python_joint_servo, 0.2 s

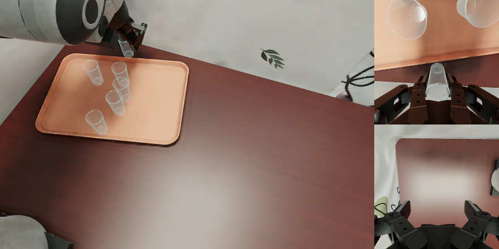R joints 0 -41 0 -153 0 112 44, 328 -309 316, 0 0 -100, -100 -1 0, 85. L joints 0 19 0 -152 -9 188 140, 479 329 33, 29 3 -96, -8 100 0, 28. Camera 89 29 494, 45 18 -88, 35 -94 -1
right.servo_j([0.003, -0.721, 0.004, -2.679, 0.005, 1.958, 0.773])
right.gripper.move(0.085)
left.servo_j([-0.006, 0.340, 0.004, -2.653, -0.165, 3.289, 2.436])
left.gripper.move(0.028)

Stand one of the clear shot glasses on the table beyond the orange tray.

left.servo_j([-0.007, 0.338, 0.004, -2.656, -0.165, 3.290, 2.436])
left.gripper.move(0.049)
